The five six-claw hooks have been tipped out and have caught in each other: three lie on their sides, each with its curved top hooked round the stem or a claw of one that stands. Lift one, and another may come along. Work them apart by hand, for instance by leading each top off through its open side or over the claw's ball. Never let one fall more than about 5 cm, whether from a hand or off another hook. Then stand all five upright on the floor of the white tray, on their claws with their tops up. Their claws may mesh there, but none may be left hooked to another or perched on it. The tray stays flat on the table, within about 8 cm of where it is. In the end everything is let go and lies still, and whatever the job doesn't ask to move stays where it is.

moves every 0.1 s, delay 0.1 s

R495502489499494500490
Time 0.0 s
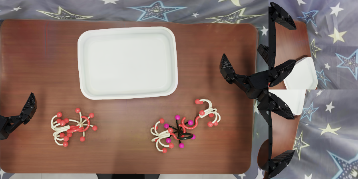C593 R583664278480556580597500524105e576616144 L417667250522558578596499473106e422597123

R490503478497489499490
R486507464494482497491
R481507457494477497500e539467480
R481509453494476496500e539464481
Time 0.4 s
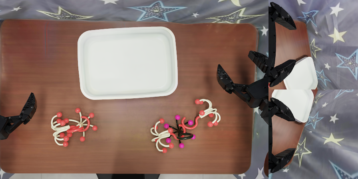C593 R575665266462560571588501547095e584609139 L417667250522558578596499473106e422597123

R481511450493476495500
R481511450494476495500
R481509451495476495500
R481509450495476494500
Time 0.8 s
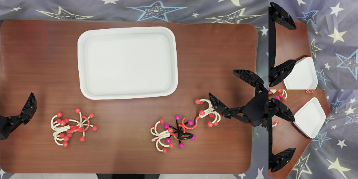C593 R568668249447567552570500571095e596598135 L417667250522558578596499473106e422597123

R480509450495476494500
R478508451496475494500
R478508451496475494500
R478507451497476494500
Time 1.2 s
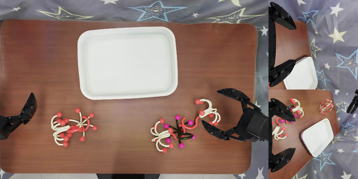C593 R560671230440574529541499591095e604588134 L417667250522558578596499473106e422597123

R478507451497476494500
R477507451497475494500
R477506452498475494500
R481504461499481496500
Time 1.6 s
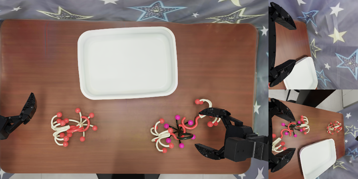C593 R551675209443582503503499600095e611580136 L417667250522558578596499473106e422597123

R486502471499487498500
R493501485500493499500
R497500494
R500500498
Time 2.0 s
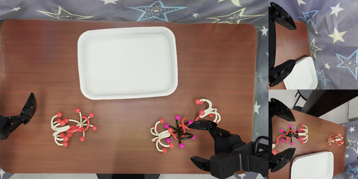C593 R547675202444583496492499600095e613578138 L417667250522558578596499473106e422597123

hold
hold
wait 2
R492512499
R485523498499500500500
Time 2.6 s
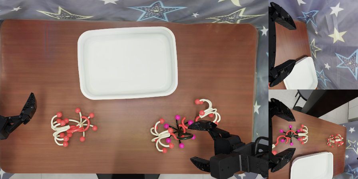C593 R547676202444583496491499600095e613578138 L417667250522558578596499473106e422597123

R478531497
R476535499
R479528499
R484521500
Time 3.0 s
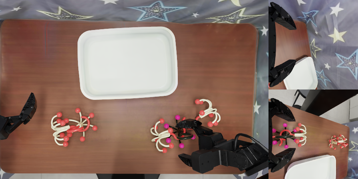C593 R539688201444583495491500600095e611587142 L417667250522558578596499473106e422597123

R489514501
R492511500
R493510500
R493510500
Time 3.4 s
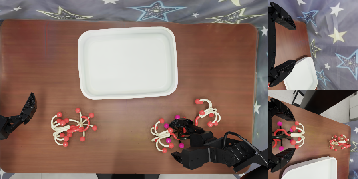C593 R535694200444583495491500600095e608592143 L417667250522558578596499473106e422597123

R495505501
R498501502
R499500501
hold
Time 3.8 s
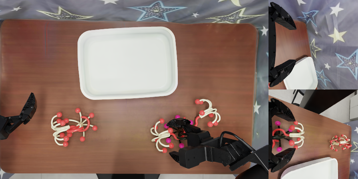C593 R534695200444583495491500600095e607594143 L417667250522558578596499473106e422597123

hold
R499500501500500500460
R500500501500500499460
R500500501499500500460
R499499500499500500460
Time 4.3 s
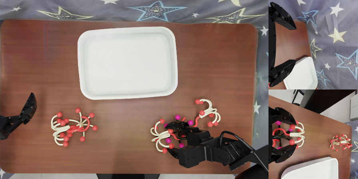C593 R534695201445583495491500600072e607594143 L417667250522558578596499473106e422597123

R500500500500500500460
R500500499500500500460
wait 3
R499492501500498498490
R498484502500497497490
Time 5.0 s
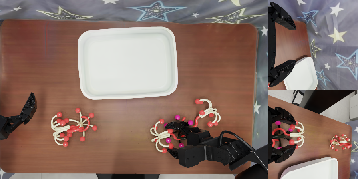C593 R534695201445583494491501600073e607594143 L417667250522558578596499473106e422597123

R498477502500496495490
R502476500499496493490
R504480495499498493490
R506486490499499493490
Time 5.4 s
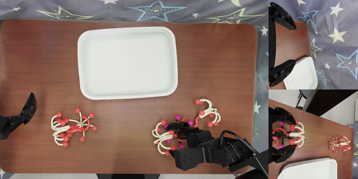C593 R534687201452588491487503599073e608593143 L417667250522558578596499473106e422597123

R502493480498501494490
R496497476498503494490
R490498474498504496490
R485495476498503499490
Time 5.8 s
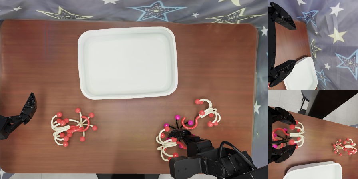C593 R535685194461592491490505599073e608590140 L417667250522558578596499473105e422597123

R490497486
R495498495
hold
hold
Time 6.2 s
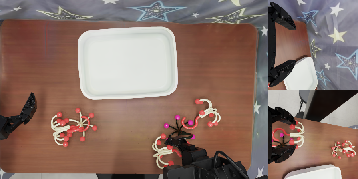C593 R532684190461592490492507599073e606590137 L417667250522558578596499473105e422597123

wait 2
R490498498501495499490
R481496495501491499490
R467492502501484501490
R462492512502480500490
R465490531503478499490
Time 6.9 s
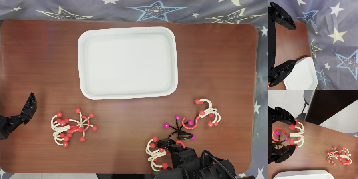C593 R524682189466593485475507597073e602597142 L417667250522558578596499473105e422597123

R470489542503478498490
R482487557507481496490
R488485560507483495490
R496485561508485494490
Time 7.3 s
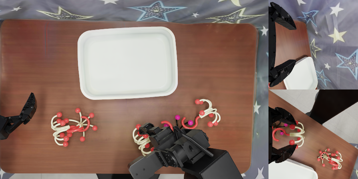C593 R515677204475595479448505585073e593615159 L417667250522558578596499473105e422597123

R499486563509487493490e492514568
R503489560510487490490e504501579
R506490560512487488490
R508493557514487487490
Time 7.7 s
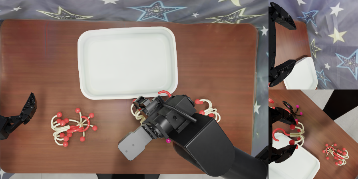C593 R514672227489599487433503575073e590620186 L417667250522558578596499473105e422597123

R509496556516487486490
R509499552517488486490
R509500551518489486490
R507502547519489486490e491490529
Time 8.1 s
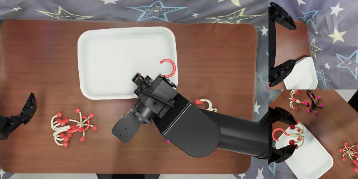C593 R518671251511599513421500561073e590613210 L417667250522558578596499473105e422597123

R507503546520490485490e491491524
R507505542520491486490
R506506540521491487490
R506508532518492489490
